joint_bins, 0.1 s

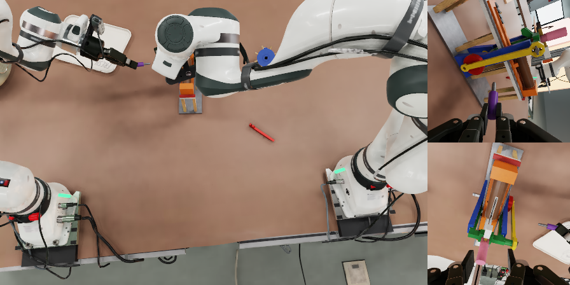R joints 68 11 -4 -110 -38 133 -107, 379 31 299, 53 3 -85, -21 97 -9, 48. L joints -13 25 3 -124 -71 103 75, 432 208 151, -31 -88 -36, -39 -23 89, 14. Camera -210 -24 1088, 33 -2 -94, -9 -100 -1

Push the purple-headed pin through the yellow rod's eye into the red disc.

125 131 128 132 137 124 130 137 128 137 127 136 130 128 142 1
